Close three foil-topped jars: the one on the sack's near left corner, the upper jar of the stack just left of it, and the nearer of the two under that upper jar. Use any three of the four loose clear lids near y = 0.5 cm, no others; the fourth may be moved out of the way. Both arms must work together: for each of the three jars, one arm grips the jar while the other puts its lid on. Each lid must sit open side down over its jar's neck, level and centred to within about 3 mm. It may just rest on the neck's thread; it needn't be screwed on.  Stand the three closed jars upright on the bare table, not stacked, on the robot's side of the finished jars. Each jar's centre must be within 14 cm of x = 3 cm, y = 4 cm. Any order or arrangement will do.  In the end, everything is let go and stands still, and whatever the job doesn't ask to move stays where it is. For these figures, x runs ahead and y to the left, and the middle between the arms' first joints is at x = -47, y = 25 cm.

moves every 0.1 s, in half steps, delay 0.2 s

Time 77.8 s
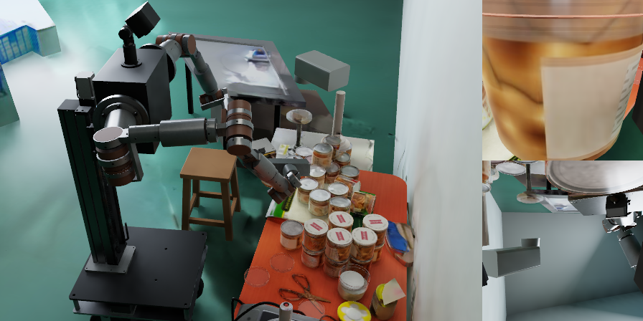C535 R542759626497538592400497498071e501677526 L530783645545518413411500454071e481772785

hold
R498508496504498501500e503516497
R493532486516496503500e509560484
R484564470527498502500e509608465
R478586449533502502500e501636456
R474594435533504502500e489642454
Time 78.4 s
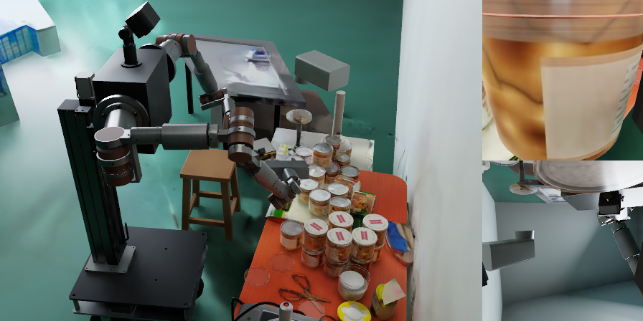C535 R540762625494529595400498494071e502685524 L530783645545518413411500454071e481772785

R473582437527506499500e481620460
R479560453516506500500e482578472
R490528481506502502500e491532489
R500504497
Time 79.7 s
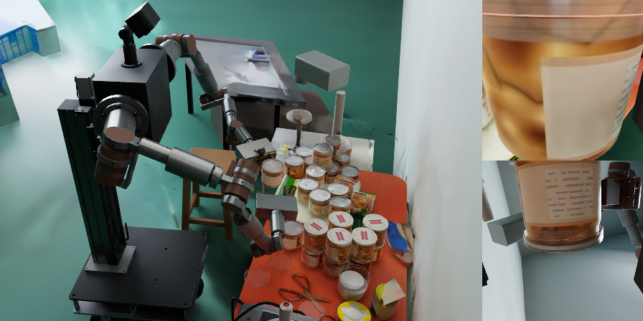C535 R532780613501500600401484501071e498717514 L530783645545518413411500454071e481772785

R480508496538518572500e469570484
R482512487543518579500e462576480
R487516475547518583500e453580478
R490522462553520585500e446580477
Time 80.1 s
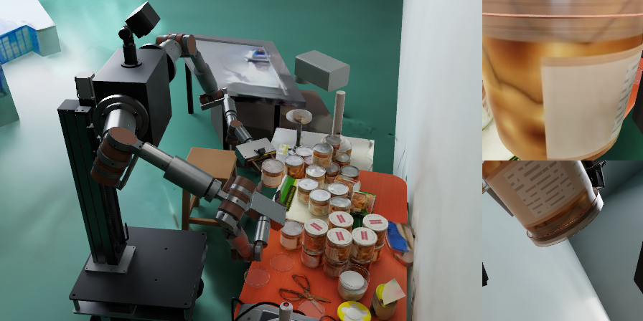C535 R528781613519479596421438502071e492730511 L530783645545518413411500454071e481772785

R493532449558522586500e440580478
R492542438560522583500e435576478
R492550427563524580500e430570477
R489560414565526577500e423566476
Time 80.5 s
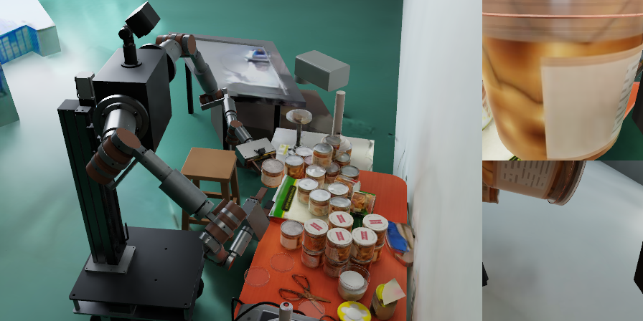C535 R527785604551464578472407475071e480746506 L530783645545518413411500454071e481772785

R482568408568528571500e420562476
R473572403567528563500e420554479
R465576399564530558500e420546476
R458576401561532552500e423538479
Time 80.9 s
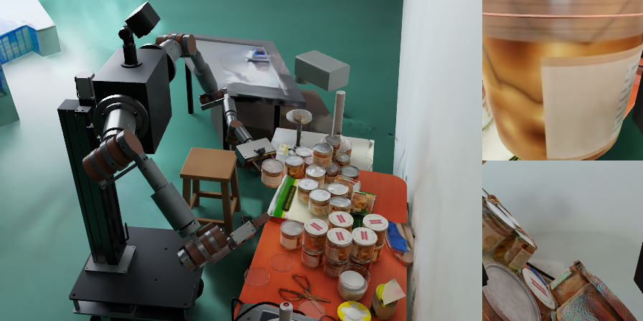C535 R525797585583470547512428432071e465760502 L530783645545518413411500454071e481772785

R453572404557534544500e426532481
R450566414551532536500e432526484
R449560422543528529500e439520485
R454548434536526523500e449514485
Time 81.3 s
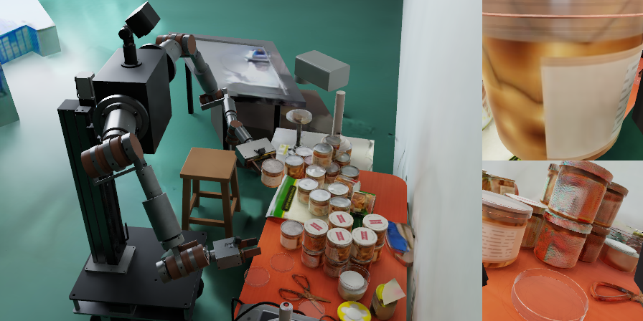C535 R517812565598489515511471405071e449768497 L530783645545518413411500454071e481772785

R459540446530522518500e458510490
R467528464519514511500e470506492
R480516477510508506500e483504496
R494506492505504504500e494500498
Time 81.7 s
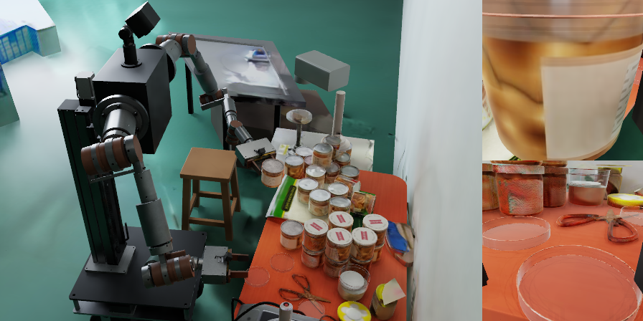C535 R508822552600503496496497400072e439771495 L530783645545518413411500454071e481772785

hold
hold
hold
hold
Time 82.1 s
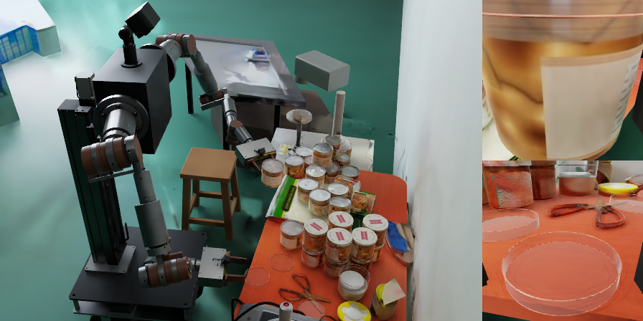C535 R506823550600506493493500400072e438771494 L530783645545518413411500454070e481772784

L501508496e500502494
L503526484502496501490e495512478
L506546468502492501490e488522458
L500562450500490500490e484530439
L492572438501490498490e479532426
L482576429502494501490e475532418
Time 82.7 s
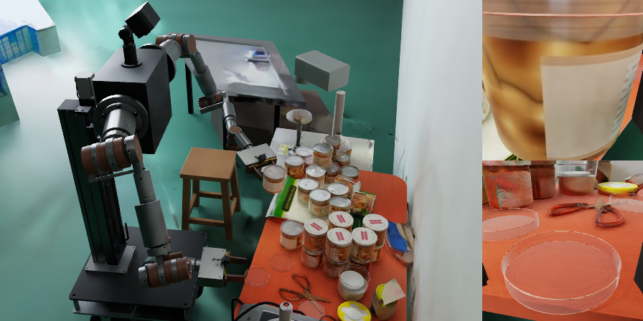C535 R506823550600506493493500400072e438771494 L531790640548518414413500451070e479775778

L473574424500496500490e474528414
L466568423e474522414
L457558421e474516417
L457546434e476510429
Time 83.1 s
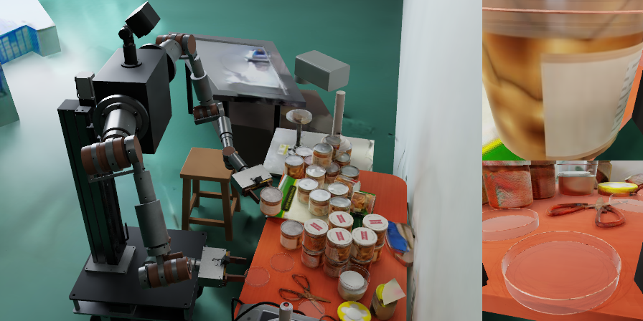C535 R506823550600506493493500400072e438771494 L527807625552519417415500447070e474781761

L462532446499502502490e482506445
L475516465e489502467
L490506487e496502486
hold
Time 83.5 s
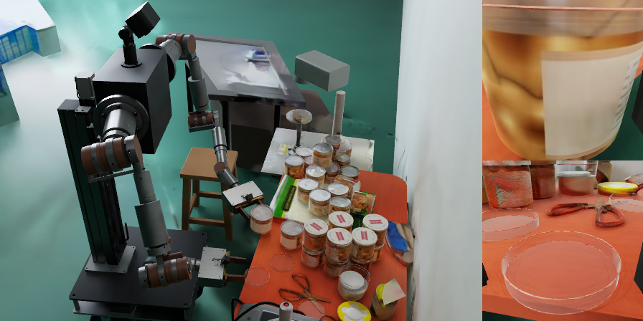C535 R506823550600506493493500400072e438771494 L518816612551519416415500448070e470783748

hold
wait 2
L502502491e506496490
L510510469e517490465
L520516446498502499490e528480437
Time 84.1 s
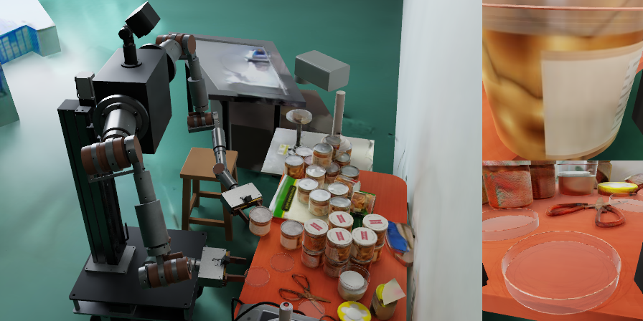C535 R506823550600506493493500400072e438771494 L518816611551519416415500448070e470783745

L525516434e534470421
L526510430501504498490e533464418
L520506440e527466431
L514504465e517478456
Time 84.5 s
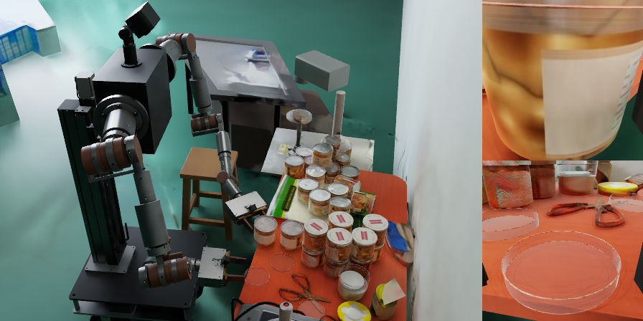C535 R506823550600506493493500400072e438771494 L522820600551519416414499448070e475779734

L506496484e507490482
hold
hold
hold
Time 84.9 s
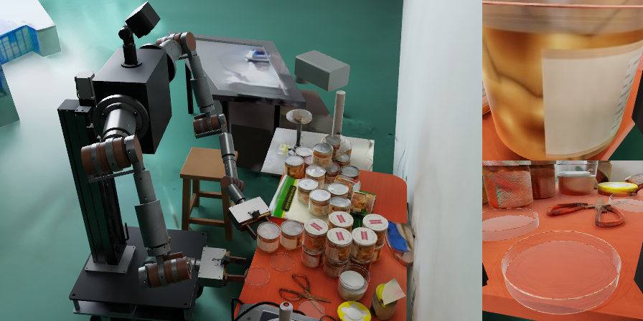C535 R506823550600506493493500400072e438771494 L525820593550519415414500449070e479775725

hold
L500508500
L500514500
L500518500
L498518499
L500510500e484506497
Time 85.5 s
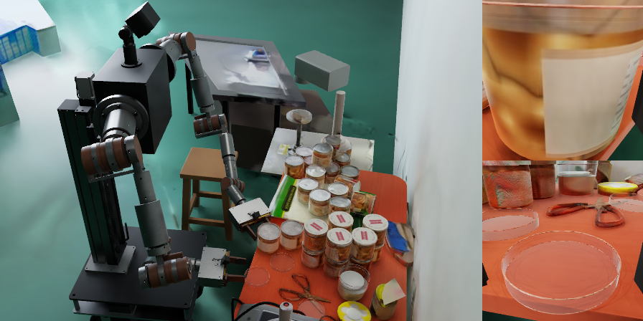C535 R506823550600506493493500400072e438771494 L525822593550518415414499449070e479774724

Le485510503
L502500501499500502514
hold
hold
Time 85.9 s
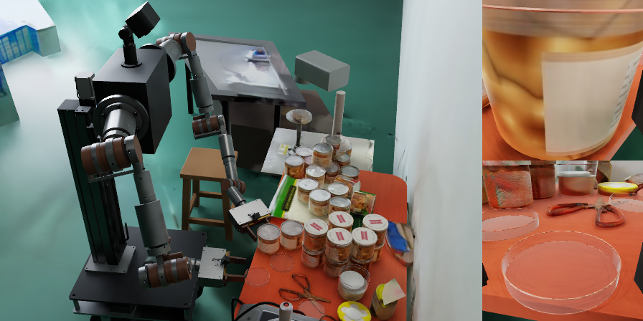C535 R506823550600506493493500400072e438771494 L525823593550517415414499449071e478774723

hold
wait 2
L496490505
L494480510
L494478513e464528530
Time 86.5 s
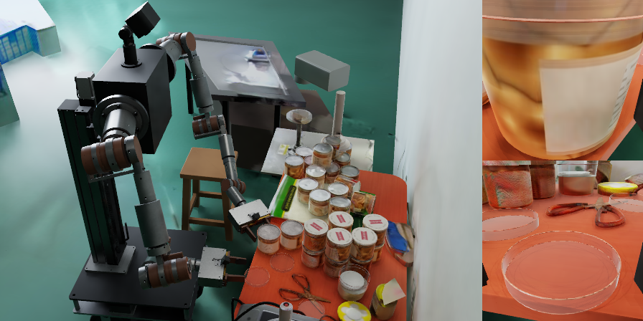C535 R506823550600506493493500400072e438771494 L524822593550518415414500450072e477775723

L494478513e457528526
L492474512
L494480513
L494476513
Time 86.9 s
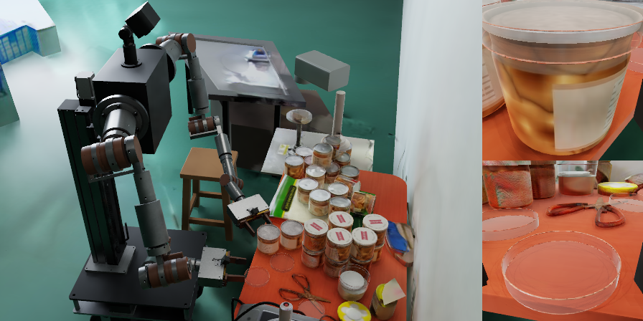C535 R506823550600506493493500400072e438771494 L523817595549518415414500450072e471780729

L494480510
L498492506
hold
hold
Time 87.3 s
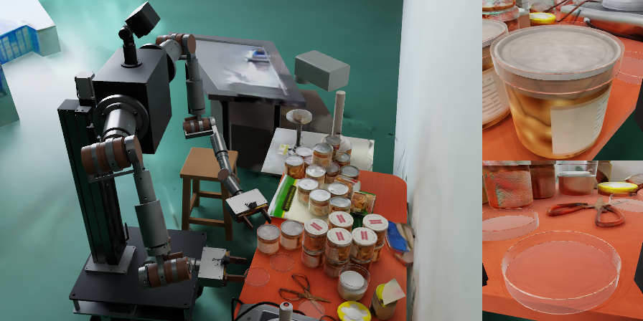C535 R506823550600506493493500400072e438771494 L522813597550517415414500450072e466782732

hold
L507500514497496500500e492504509
L526500556495484503500e469518534
L547506617491468508500e435530563
L563512678489454509500e404534587
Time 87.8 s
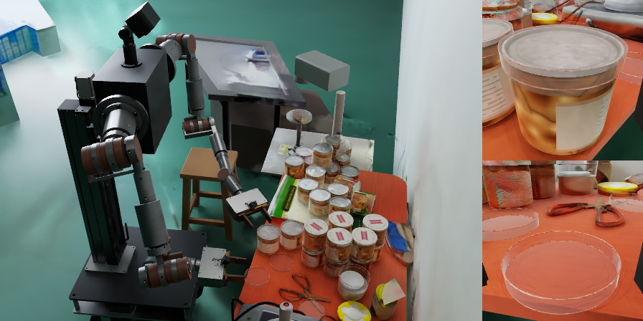C535 R506823550600506493493500400072e438771494 L523813600552517416415498447072e463784735

L569522733493444508500e383528602
L560524765500442506500e378514606
L541518781505444504500e376500607
L521508761507450501500e389488595
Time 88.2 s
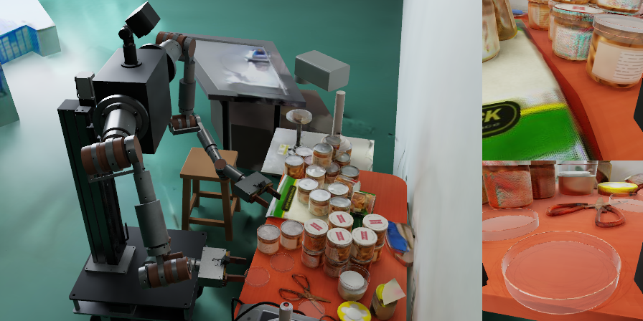C535 R506823550600506493493500400072e438771494 L537814641577515439439491421072e444789752

L506498708511462499500e415482572
L498496628508478499500e447486544
L495500549503492500500e480494517
L498502509
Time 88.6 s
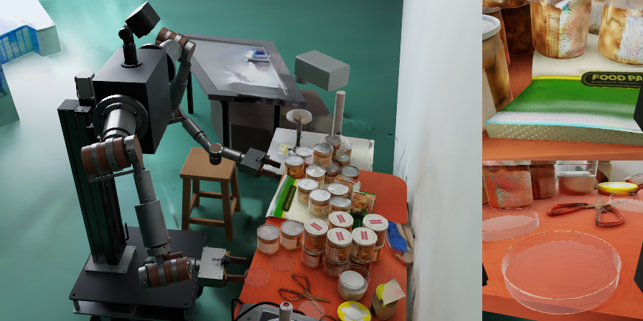C535 R506823550600506493493500400072e438771494 L542815691593517469469496405072e424788769

hold
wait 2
L506500526500494500500e495498506
L517502578506484500500e487494518
L518502589507482498500e486492520
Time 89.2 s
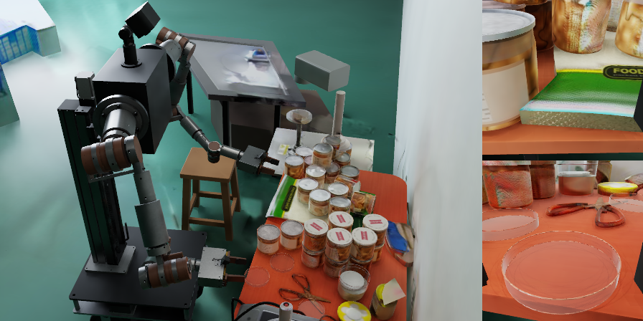C535 R506823550600506493493500400072e438771494 L542815695594518471471497404072e421787772

L508502543504492498500e491496511
L501500508
hold
hold
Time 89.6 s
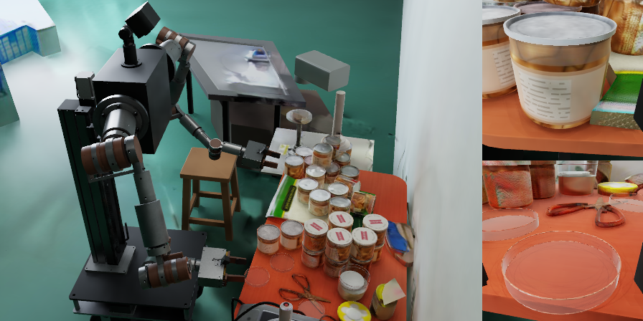C535 R506823550600506493493500400072e438771494 L545815708596518480480500402072e420786774

hold
L515516495500496500500e516506487
L544544488500492500500e548514465
L551544486498492499500e554514462
L525516492e527506481
L505498497
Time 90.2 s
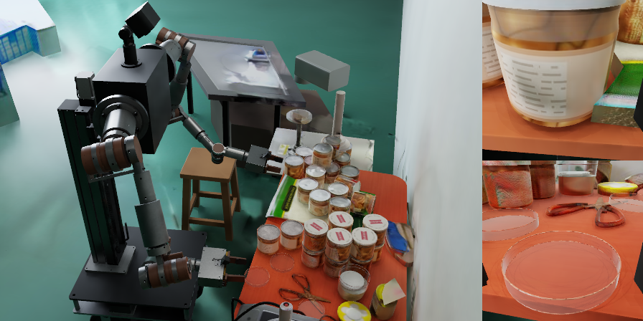C535 R506823550600506493493500400072e438771494 L549821706597518483482500402072e424787771

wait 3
R503504500 L503500500
R506506500 L506500500
R506506500 L507498501
R506506500 L507500501
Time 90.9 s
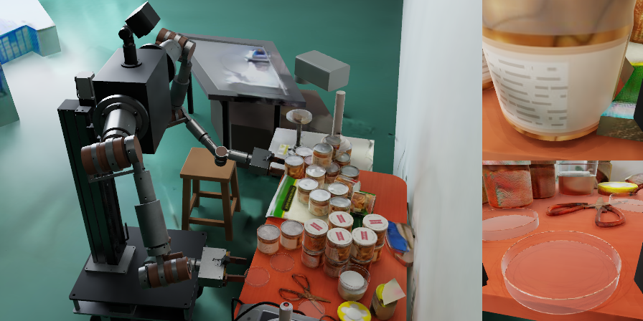C535 R506823550600506493493500400072e438771494 L552823705597517484484500401072e427788769

R506506500 L506500500
R504504498 L504500498
R503504500 L504500498
R503504500 L504502501
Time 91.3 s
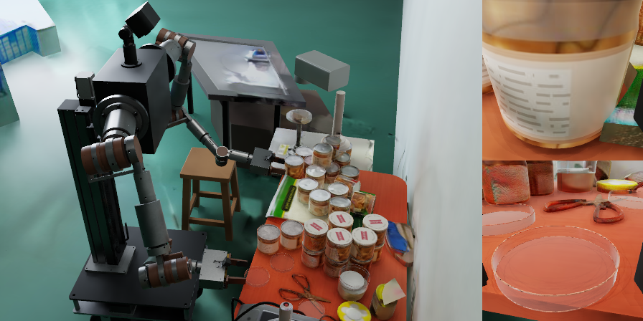C535 R507825549600506493493500400072e438771495 L553822705597517484484500401072e428788769

R504502501 L504502501
R506502500 L504500501
R506502500 L504500501
R506500500 L504500501
